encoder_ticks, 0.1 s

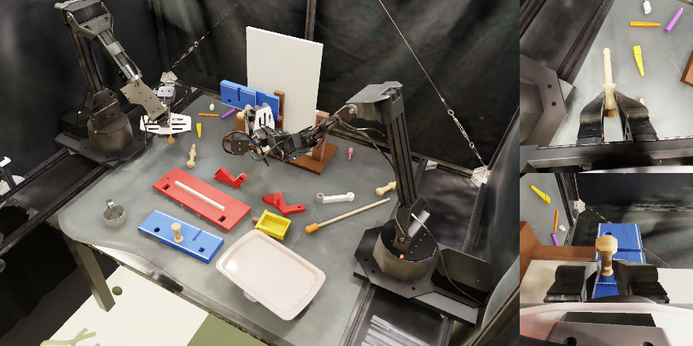R joints -13 23 29 23 -55 -105, 186 68 167, 50 87 -1, -2 2 100, 13. L joints -3 -4 54 -145 -68 36, 103 308 48, 53 31 -79, 50 -86 0, 13. Camera -682 -461 855, 64 36 -68, 49 -87 0
1905,2315,2382,2311,1427,855,13,2018,2003,2665,393,1277,2453,13

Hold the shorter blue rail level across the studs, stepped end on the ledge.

1895,2312,2389,2297,1434,857,0,2018,2003,2665,393,1277,2453,0
